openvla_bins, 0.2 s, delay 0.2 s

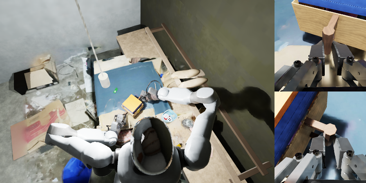R 22 64 1408, -61 16 77, 31 -85 42, 14. L -105 197 1344, 29 -46 84, 95 26 -19, 14. Camera 1342, -2 -50 -87

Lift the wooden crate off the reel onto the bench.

128 124 121 128 128 128 0 127 124 121 128 128 128 0
